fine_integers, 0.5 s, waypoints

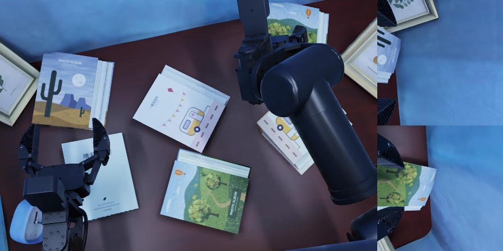R 466 -238 119, 50 -51 -70, -26 -86 45, 62. L 374 237 190, 95 -12 -28, -13 -99 -2, 105. Camera 166 45 950, 18 -4 -98, -24 -97 0
46620,-23814,11938,24919,-1596,7750,6211,37357,23718,18995,24576,-1718,18489,10520

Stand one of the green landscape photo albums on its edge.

50719,-23790,10411,24087,-2064,6600,6206,37357,23693,18999,24571,-1717,18496,10520
